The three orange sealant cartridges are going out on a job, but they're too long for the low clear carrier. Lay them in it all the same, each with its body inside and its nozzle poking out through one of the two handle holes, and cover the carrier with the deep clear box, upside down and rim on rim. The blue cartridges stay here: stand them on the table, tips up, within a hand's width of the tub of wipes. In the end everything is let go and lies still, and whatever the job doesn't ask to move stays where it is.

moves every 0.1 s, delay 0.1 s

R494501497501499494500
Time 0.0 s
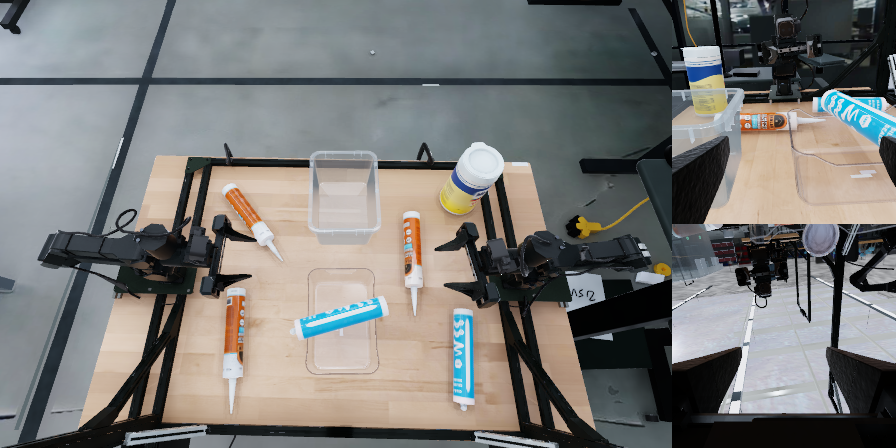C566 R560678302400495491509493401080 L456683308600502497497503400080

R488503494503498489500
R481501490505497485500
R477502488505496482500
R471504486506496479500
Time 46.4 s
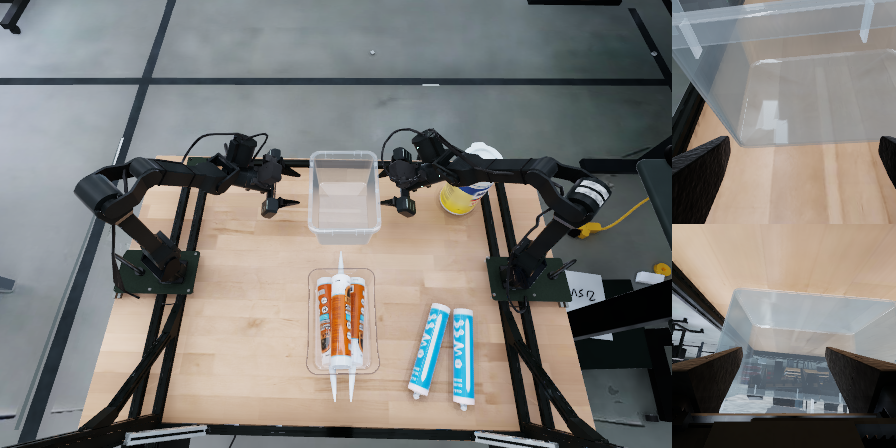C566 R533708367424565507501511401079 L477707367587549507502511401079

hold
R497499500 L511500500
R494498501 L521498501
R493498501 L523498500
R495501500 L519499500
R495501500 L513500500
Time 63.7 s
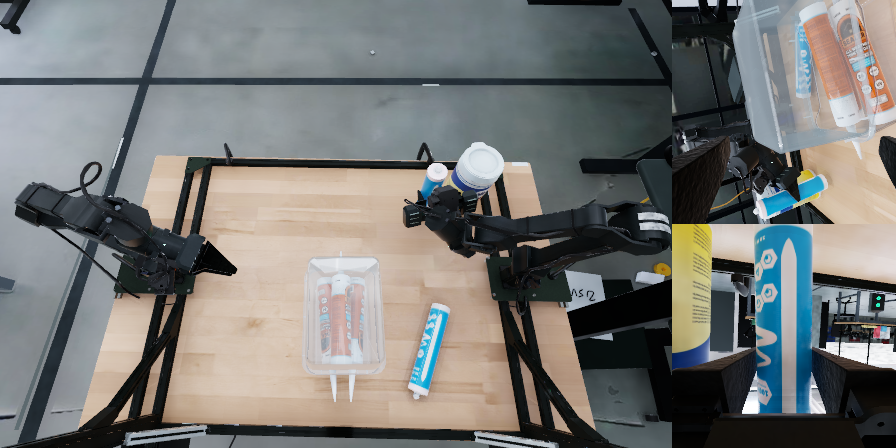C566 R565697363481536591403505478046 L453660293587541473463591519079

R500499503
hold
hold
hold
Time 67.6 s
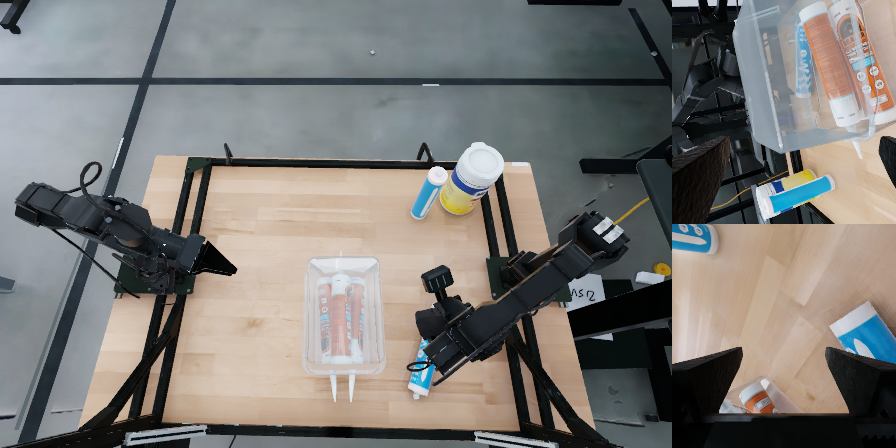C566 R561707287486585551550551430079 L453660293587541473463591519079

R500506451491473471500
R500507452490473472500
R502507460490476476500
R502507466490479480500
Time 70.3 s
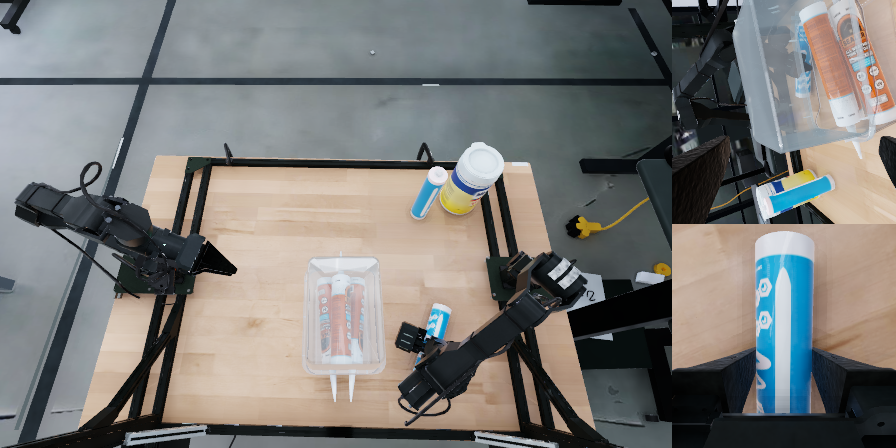C566 R565727267513594532593499463046 L453660293587541473463591519079

R502482513505512506490
R503485521509521510490
R505489529513527514490
R507489532514529516490
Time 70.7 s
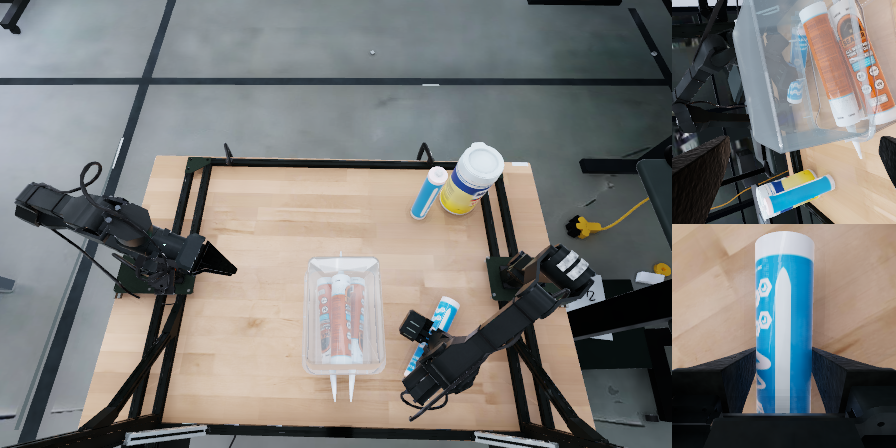C566 R566720274510591540581516443046 L453660293587541473463591519079

R508490533514529518490
R509490533514529519490
R510490534514528520490
R510491535513528521490
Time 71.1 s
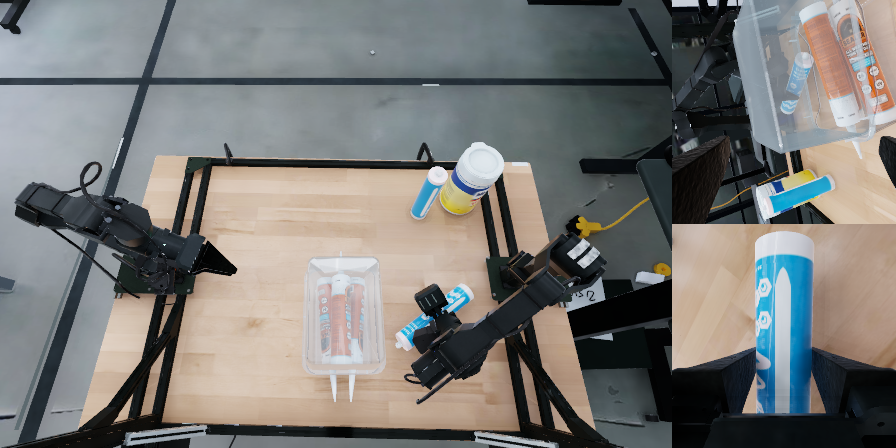C566 R569716288506584554545546424046 L453660293587541473463591519079

R511491535513527521490
R511491536513527521490
R511490536513526522490
R511490536513526523490
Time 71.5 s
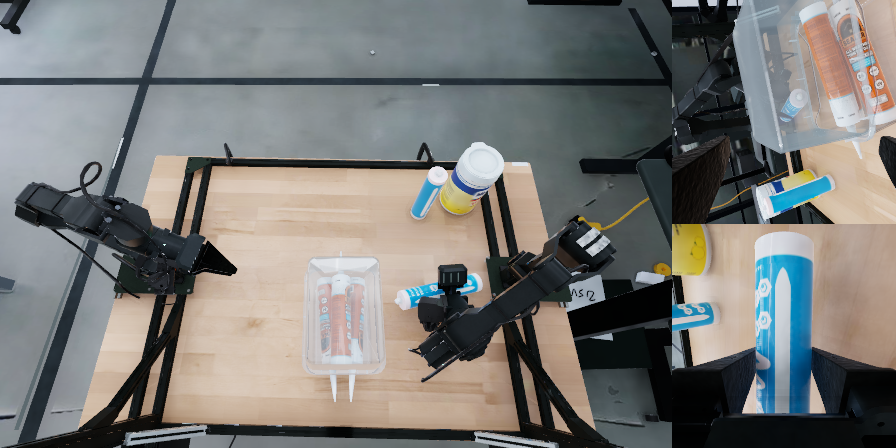C566 R573712303505574567499567426046 L453660293587541473463591519079

R510490536513526524490
R509490536514525523490
R509490536514525524490
R509490535513524524490
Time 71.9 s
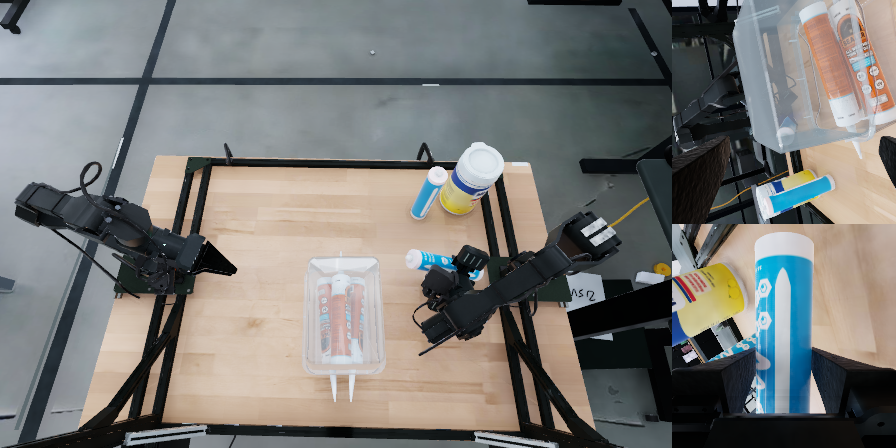C566 R577708317508562578454572448046 L453660293587541473463591519079

R509490534513523525490
R508491534514523526490
R508491533514523526490
R509491532514522526490
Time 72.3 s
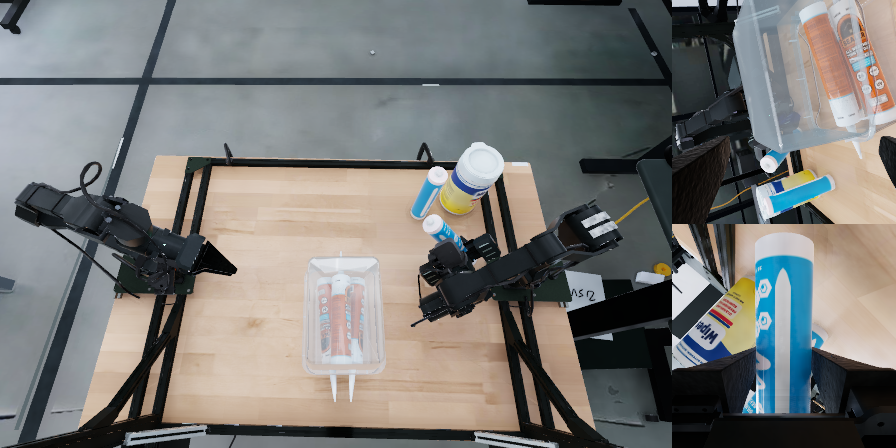C566 R581704331515551585419555481046 L453660293587541473463591519079

R510491531515521527490
R510491530515520527490
R510493527514517525490
R509495524514515523490
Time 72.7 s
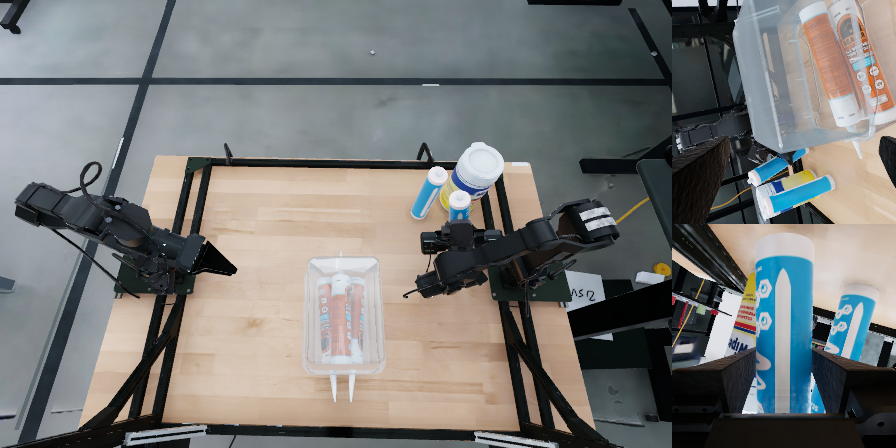C566 R585701343523540589404522515046 L453660293587541473463591519079

R506499517511511517490
R504501511507507512490
R502501505503503505490
hold
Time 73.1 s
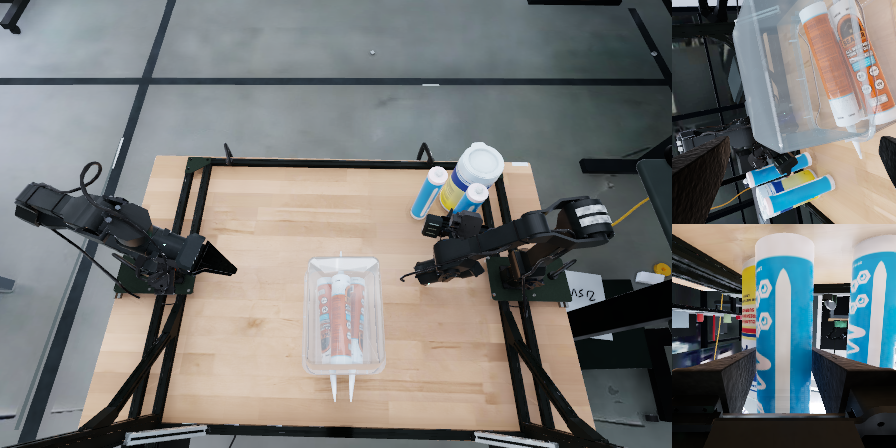C566 R587701348526535590404503527046 L453660293587541473463591519079

hold
hold
hold
R499507500
R499514499501500500490
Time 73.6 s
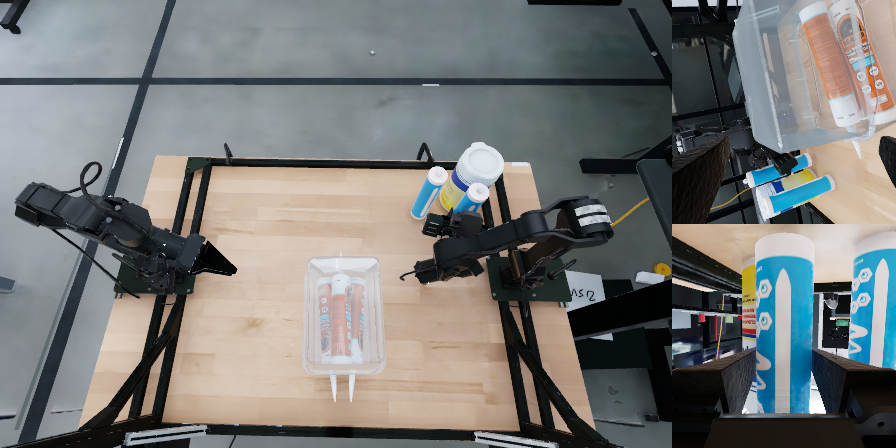C566 R587702348526535590404503527046 L453660293587541473463591519079

R500515499
R500512499
R500506500501500500534
R500502500500500500534
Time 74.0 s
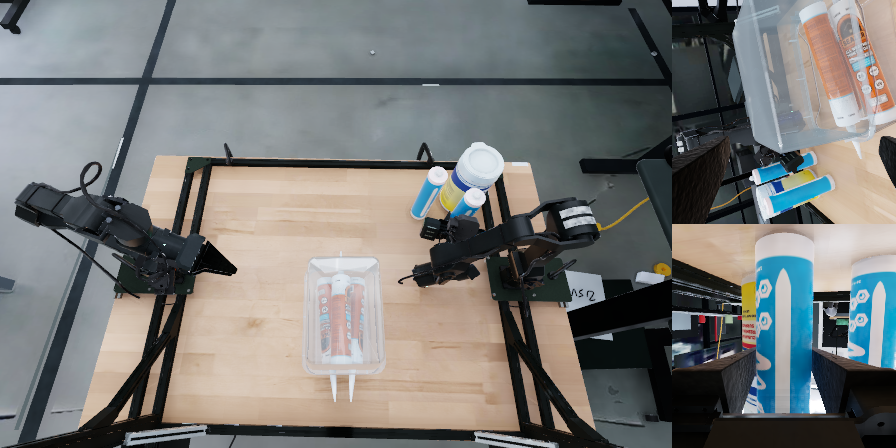C566 R587706348526533591404503527052 L453660293587541473463591519079

R500500500500500500528
R501500500500500500508
hold
hold
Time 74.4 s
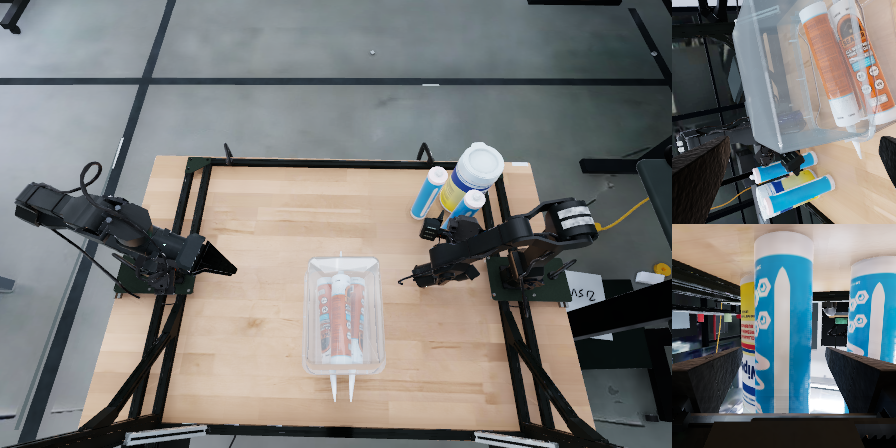C566 R587706348526533591404503526079 L453660293587541473463591519079

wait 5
R497496488
R494492476
R491488471497498501500
R491488472495496501500
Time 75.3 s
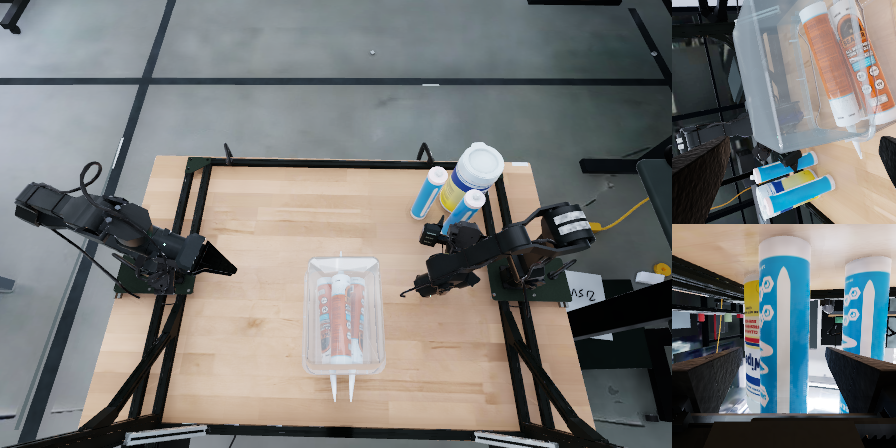C566 R585703340525534591403502526079 L453660293587541473463591519079

R489487475485490503500
R488485478477484505500
R486481477471480506500
R486478474468478506500
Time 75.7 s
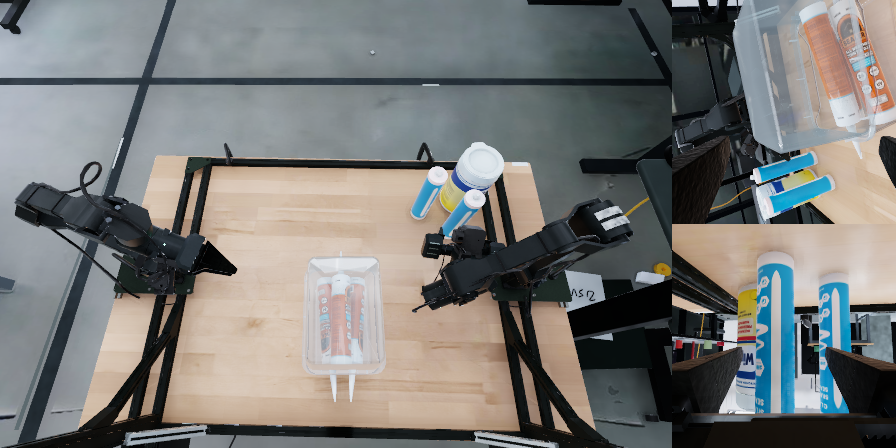C566 R580698331506559580400501507079 L453660293587541473463591519079

R487473472467478506500
R488470470467479506500
R489469469468479509500
R489469468468479511500
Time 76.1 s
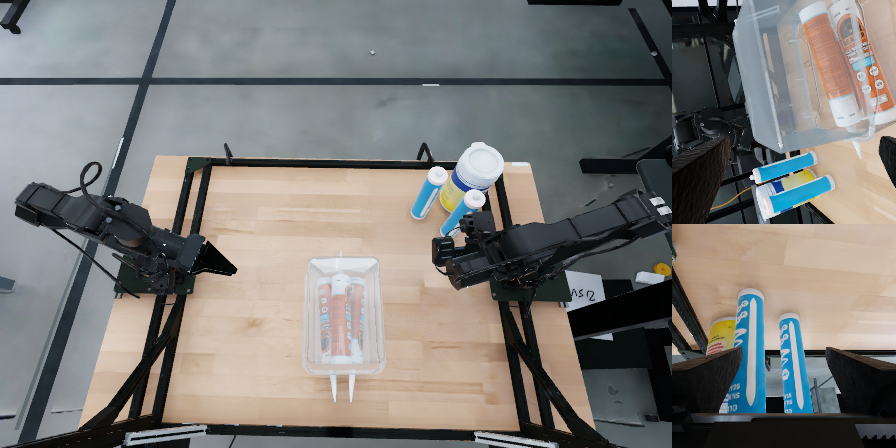C566 R576687319481589543403489480079 L453660293587541473463591519079

R490473472473481512500
R490475476478484513500
R494483484485489509500
R496488489489493506500
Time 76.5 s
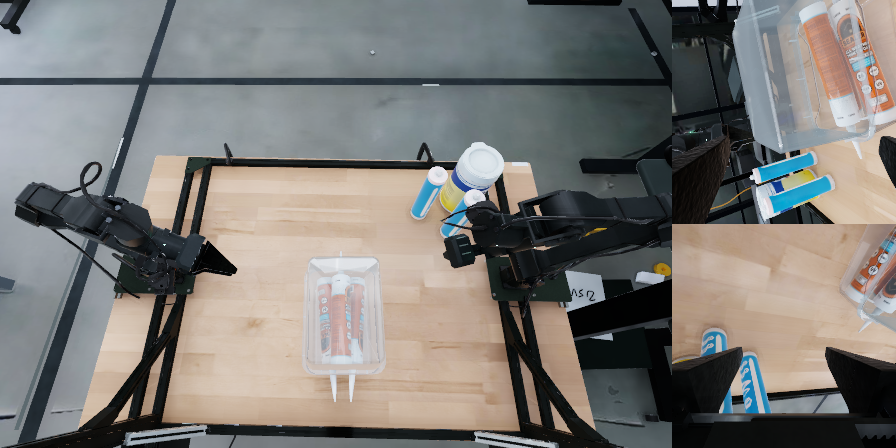C566 R572678310462592506412465467079 L453660293587541473463591519079

R498494495494497503500
R499497498
hold
hold
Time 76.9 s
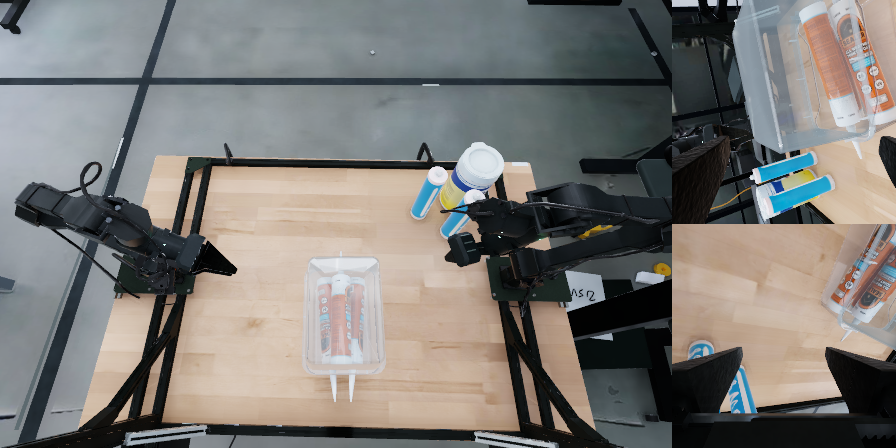C566 R571676308459591500414462467079 L453660293587541473463591519079

hold
hold
hold
hold
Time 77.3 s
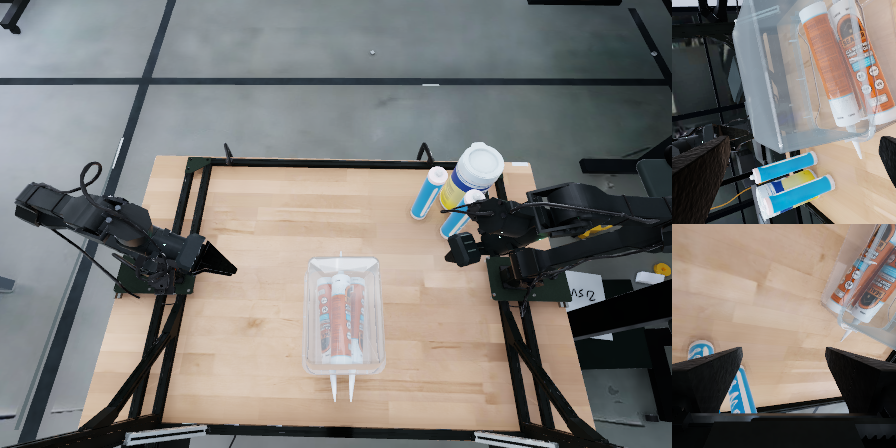C566 R571676308459591500414462467079 L453660293587541473463591519079

hold
hold
hold
hold
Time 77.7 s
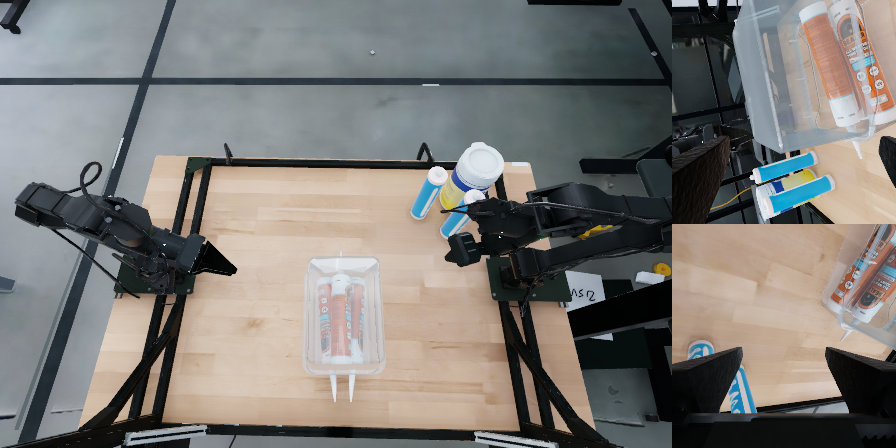C566 R571676308459591500414462467079 L453660293587541473463591519079

hold
hold
hold
hold
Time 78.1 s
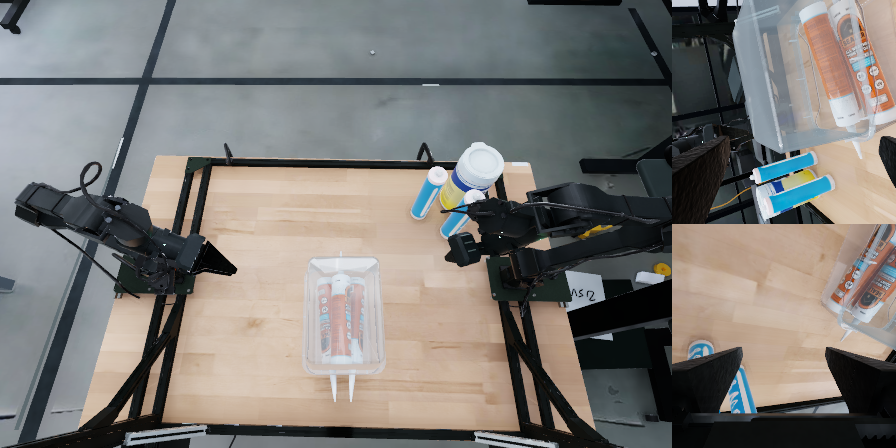C566 R571676308459591500414462467079 L453660293587541473463591519079

done
